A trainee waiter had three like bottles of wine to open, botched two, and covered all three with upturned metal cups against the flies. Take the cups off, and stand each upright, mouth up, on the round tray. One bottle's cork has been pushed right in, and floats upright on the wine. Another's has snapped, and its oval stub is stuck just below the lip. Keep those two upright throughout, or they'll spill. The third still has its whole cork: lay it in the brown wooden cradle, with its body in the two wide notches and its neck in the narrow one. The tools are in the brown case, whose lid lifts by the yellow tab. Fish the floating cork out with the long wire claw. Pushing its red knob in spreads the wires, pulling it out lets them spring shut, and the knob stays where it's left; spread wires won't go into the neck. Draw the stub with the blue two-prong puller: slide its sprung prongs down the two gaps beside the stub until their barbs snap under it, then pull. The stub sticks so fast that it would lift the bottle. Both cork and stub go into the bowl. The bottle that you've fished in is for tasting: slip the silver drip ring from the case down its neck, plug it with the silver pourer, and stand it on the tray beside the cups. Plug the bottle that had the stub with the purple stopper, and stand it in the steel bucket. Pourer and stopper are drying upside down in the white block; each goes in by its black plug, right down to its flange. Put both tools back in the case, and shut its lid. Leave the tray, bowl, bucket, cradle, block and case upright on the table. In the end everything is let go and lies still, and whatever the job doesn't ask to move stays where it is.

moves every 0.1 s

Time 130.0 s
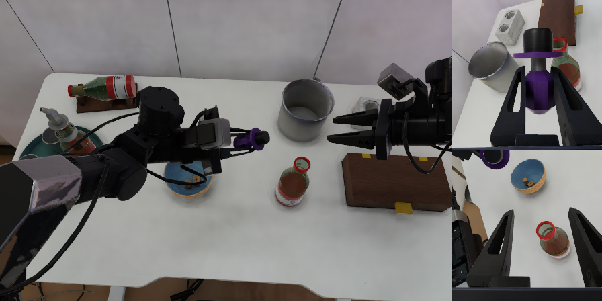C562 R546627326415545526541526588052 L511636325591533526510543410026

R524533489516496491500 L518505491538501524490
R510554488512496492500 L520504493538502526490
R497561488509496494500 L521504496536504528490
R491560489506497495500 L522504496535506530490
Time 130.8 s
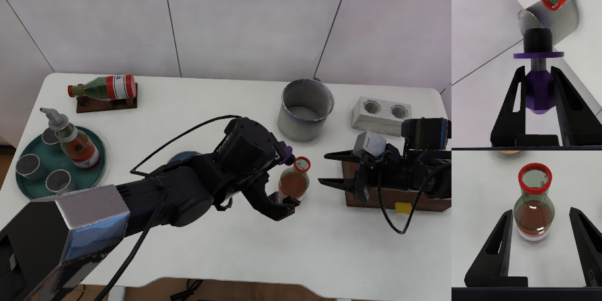C562 R547656321419549531536499593053 L524641325555555562434575492026

R500503499 L525503502527511536490
L525503503525511538490
L524500504523510538490
L525499503521510537490
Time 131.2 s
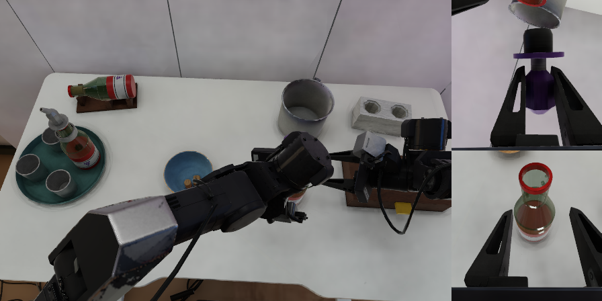C562 R547656321419549531536499593053 L531641327534555576406524524026

L521500502515508527490
L516502501510506518490
L508507501506503509490
L504510500502501502490
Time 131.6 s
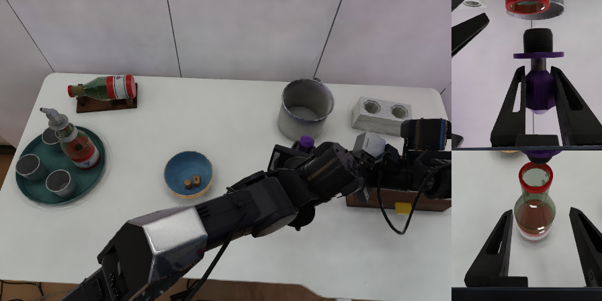C562 R547657321419550531536500593053 L536644328527553581405498533026

L501507499
hold
L501498500
L501498500
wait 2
L503500496502500500490
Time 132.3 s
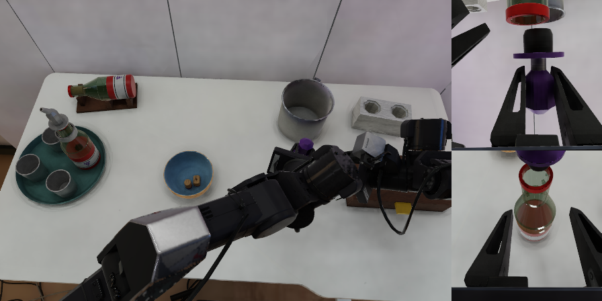C562 R547657321419550531536500593053 L536645328527552581405498533026

L507499493503499500490
L506500493
L504500497
hold
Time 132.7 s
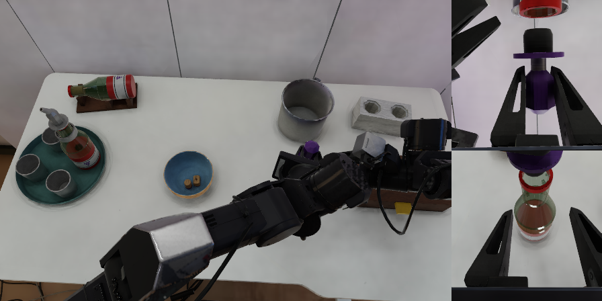C562 R547657321419550531536500593053 L538644326527550582406497533026

hold
hold
hold
L498503502
L498505503
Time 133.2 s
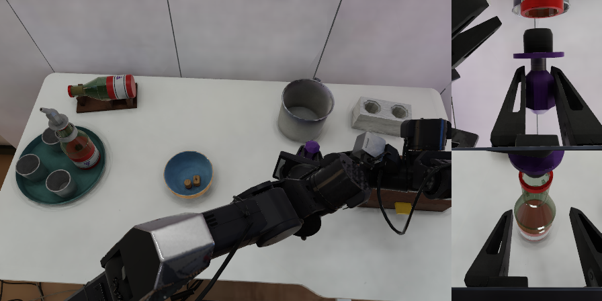C562 R547657321419550531536500593053 L538645326527550582406497533026

L497508502
L498509502
L498506502
L498501501
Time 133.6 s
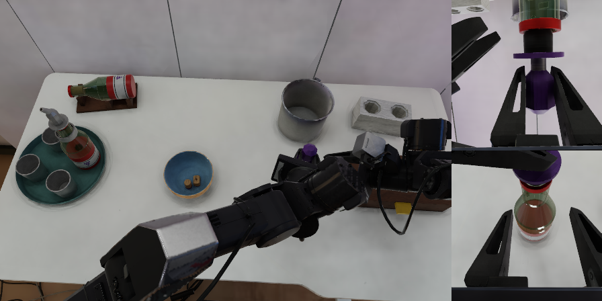C562 R547657321419550531536500593053 L538648326526550582405497532026

L498500501
hold
L499499501
L499499501
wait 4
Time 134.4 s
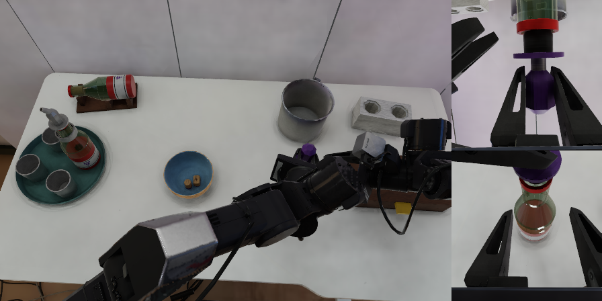C562 R547657321419550531536500593053 L538648327526550582405497532026

L500501501500501499490
L500501501
L499506500
L500510500
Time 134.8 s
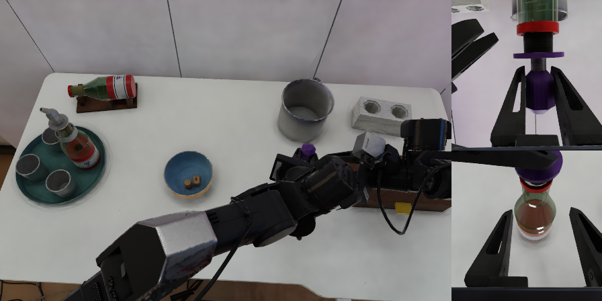C562 R547657321419550531536500593053 L538649327527550582405498533026

L500514499
L500514499
L500510499
L500507499
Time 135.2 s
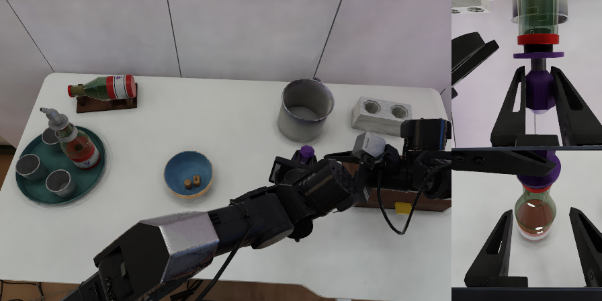C562 R547657321419550531536500593053 L538650327528549583405499533026

L500505499
L501505499
L501505499
L501505499
L500505499
L500505500
L500504499
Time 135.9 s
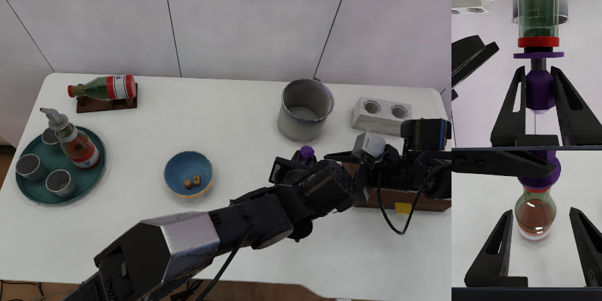C562 R547657321419550531536500593053 L538651327528549583406499533026

L500502499
hold
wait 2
L500499500500500500523
L500499500500500500523
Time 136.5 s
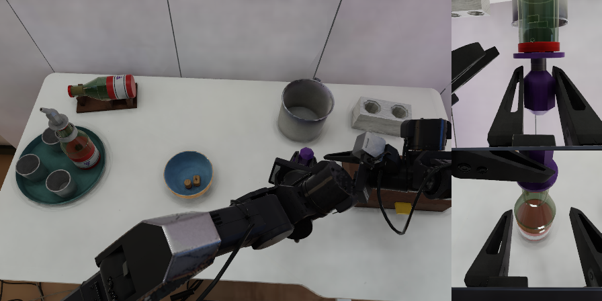C562 R547657321419550531536500593053 L538652327528550582406498533037

L500499500500500500518
hold
hold
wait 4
L495496485
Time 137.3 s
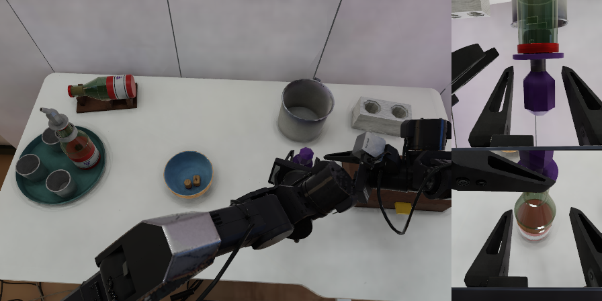C562 R547657321419550531536500593053 L537652326527550582406498533047

L490492470
R491505502 L489480460
R483509504 L490467458
R478511504 L491466466
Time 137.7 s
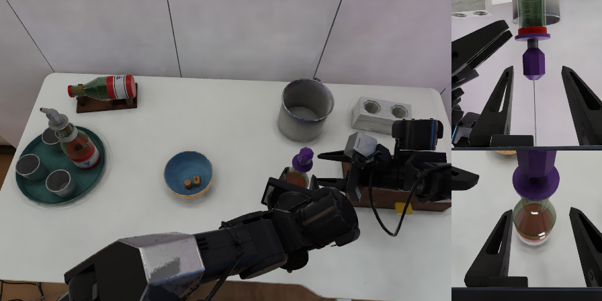C562 R543659323419550532536499593053 L533645313527550582406497533047

R478510505 L492472473
R480508505 L496485486
R481507504 L499494495
R489504502
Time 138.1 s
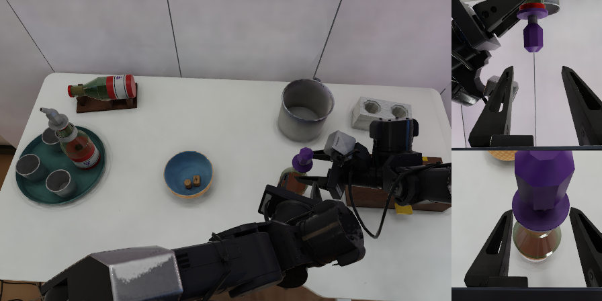C562 R536662325419550531535499594053 L531639308528550582406498534047

R495502500
R498501500500500500460
R499500501500501500460
R499500501499501500461
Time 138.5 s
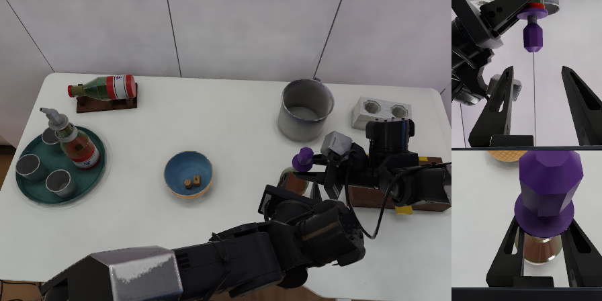C562 R535662325419550531536499593032 L531639308528550582406498533047

R499500500500500500470
R499500500500500500470
R499500500500500500470
R500488502
R500476504
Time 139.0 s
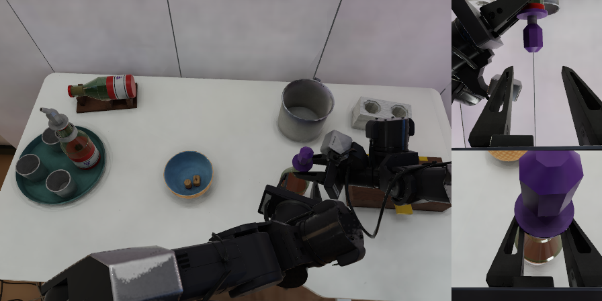C562 R535662325420551530536502593032 L531639308528550582406498533047

R502463513500503500490
R504451525504505501490
R505444533506507502490
R507445535505508502490
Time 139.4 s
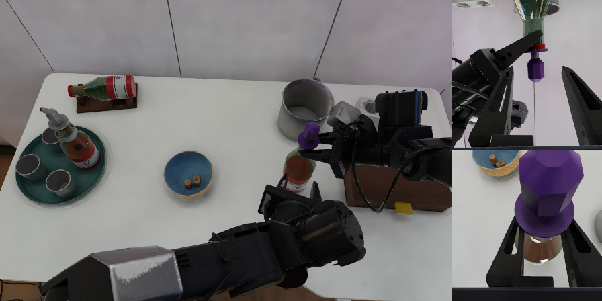C562 R537648332423553535543504590032 L531639308528550582406498533047

R508448537505509501490
R509449539505510501490
R510455542504512501490
R511458544504513501490
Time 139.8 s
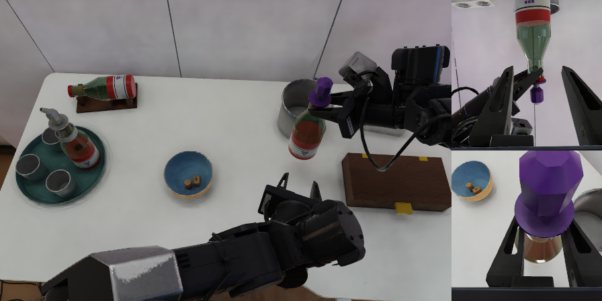C562 R541633347430553547558503582032 L531639308528550582406498533047

R512467548505515501490
R513474551505516501490
R513486552504515500490
R513494552504515500490
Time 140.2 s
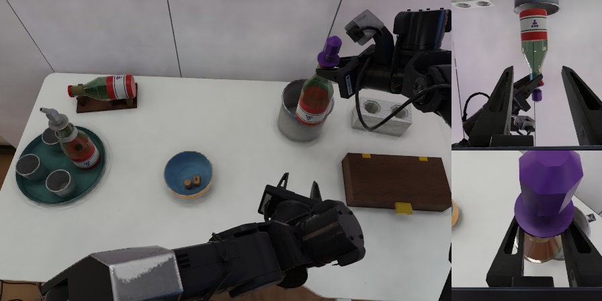C562 R546629366443553563575501566032 L531639308528550582406498533047

R511497544504512501490
R508497535504509501490
R505492519504504501490
R502487507504501501490
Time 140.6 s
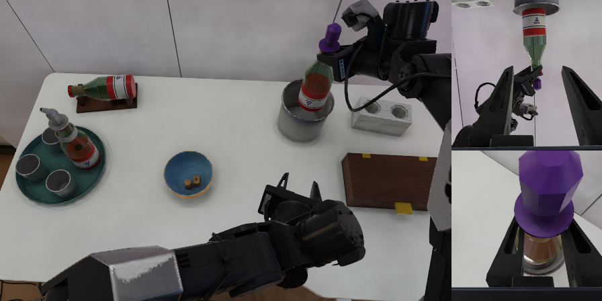C562 R549633377451554568581501558032 L531639308528550582406498533047

R500484501504500501490
R500483501504500501490
R500484501504500501490
R501484502504500501490
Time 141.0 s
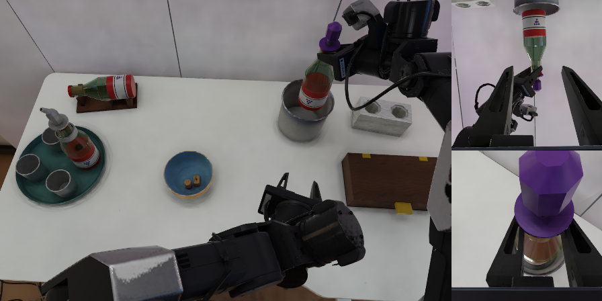C562 R549632377451553569582501558032 L531639308528550582406498533047

R500487501504500501490
R500491500
R500497499
hold
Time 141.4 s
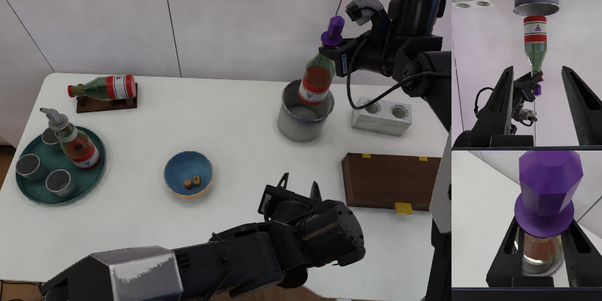C562 R549628378450550571581499558032 L531639308528550582406498533047

R501502500
hold
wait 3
R500512500
R500524500
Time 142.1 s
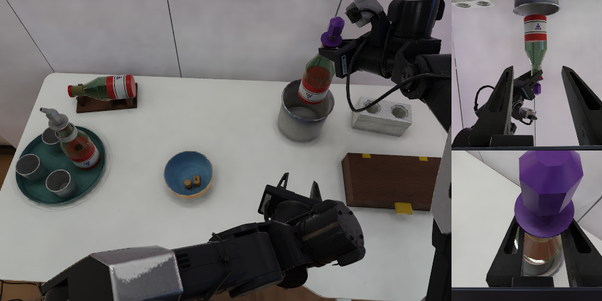C562 R549631378450549571581499558032 L531639308528550582406498533047

R500538498
R500546498
R500547498
R500547498
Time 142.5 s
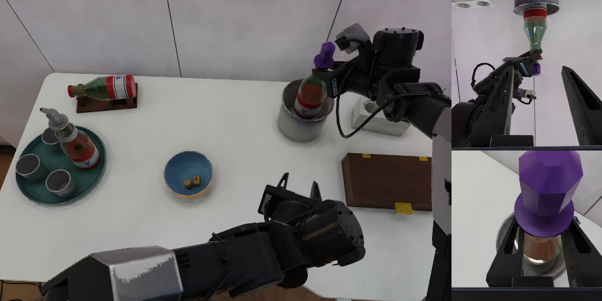C562 R549647378450549571582499558032 L531639308528550582406498533047

R500545498
R500542498
R500530499
R500520499
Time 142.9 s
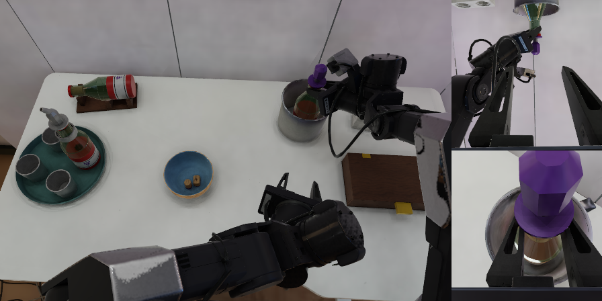C562 R549661377450550570581500558032 L531639308528550582406498533047

R500508500
hold
R500502500499500500526
R500503500499500500526
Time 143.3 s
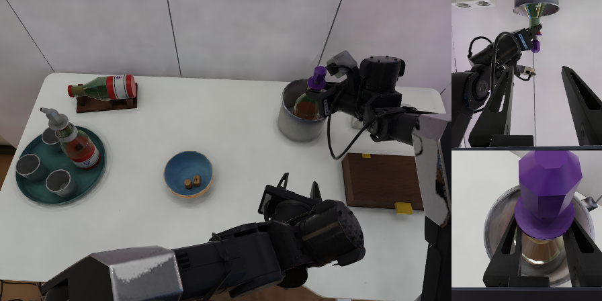C562 R549661377450549571581499558044 L531639308528550582406498533047

R500503500499500500521
R500507498
R500507498
R501505499
